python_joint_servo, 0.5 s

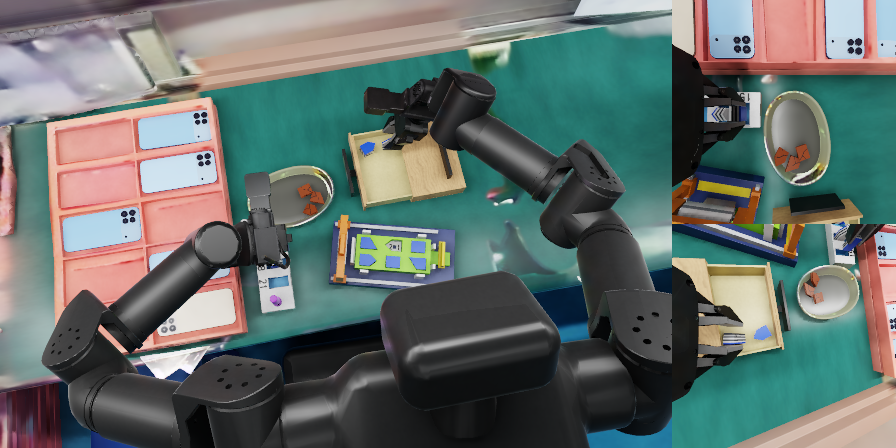R joints -56 -19 68 -62 -1 38 58, 538 -73 70, 4 35 -94, 99 -13 0, 31. L joints -33 60 -62 -113 120 35 66, 334 222 66, 18 1 -98, 0 -100 -1, 24. Camera 65 122 1175, 25 -4 -97, -14 -99 0
right.servo_j([-0.985, -0.325, 1.181, -1.083, -0.016, 0.657, 1.019])
right.gripper.move(0.031)
left.servo_j([-0.570, 1.042, -1.076, -1.964, 2.086, 0.613, 1.152])
left.gripper.move(0.024)

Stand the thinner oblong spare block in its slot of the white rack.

right.servo_j([-0.985, -0.315, 1.175, -1.070, -0.016, 0.664, 1.012])
right.gripper.move(0.030)
left.servo_j([-0.570, 1.040, -1.077, -1.960, 2.085, 0.612, 1.152])
left.gripper.move(0.012)
